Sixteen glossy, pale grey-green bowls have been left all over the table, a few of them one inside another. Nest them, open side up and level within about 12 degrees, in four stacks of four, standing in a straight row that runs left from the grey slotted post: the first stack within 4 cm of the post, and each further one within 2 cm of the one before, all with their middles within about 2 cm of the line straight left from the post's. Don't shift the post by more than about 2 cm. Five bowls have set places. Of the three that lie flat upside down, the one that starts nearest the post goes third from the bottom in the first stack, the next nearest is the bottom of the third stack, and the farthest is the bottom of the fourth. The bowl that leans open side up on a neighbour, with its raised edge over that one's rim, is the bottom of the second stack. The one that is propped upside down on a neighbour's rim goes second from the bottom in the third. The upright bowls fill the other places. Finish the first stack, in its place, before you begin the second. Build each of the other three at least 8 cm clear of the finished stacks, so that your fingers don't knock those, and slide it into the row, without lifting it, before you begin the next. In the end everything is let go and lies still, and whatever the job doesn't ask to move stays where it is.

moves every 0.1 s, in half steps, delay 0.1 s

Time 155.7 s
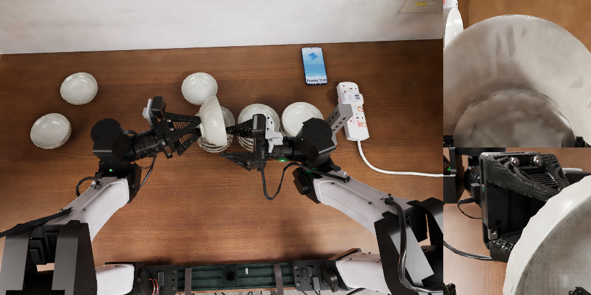C568 R499639308400498509509502600053 L488637317593502536500400504057

R497500505
R497500505
hold
hold
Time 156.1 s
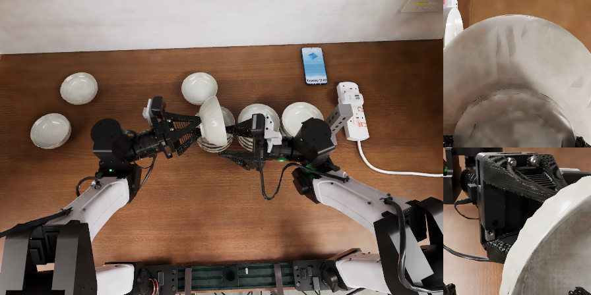C568 R498639309401498511511502599053 L488637317593502536500400504057

hold
hold
hold
R500500498498500500460
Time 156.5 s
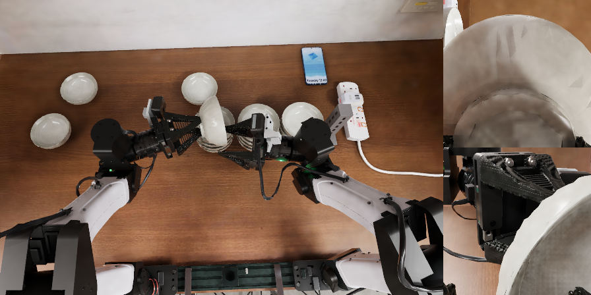C568 R498639309401498511511502599053 L488637317593502536500400504057

R500500498498500500460
R502500498500500500469
R502502500500500500487
R502502500500500500491
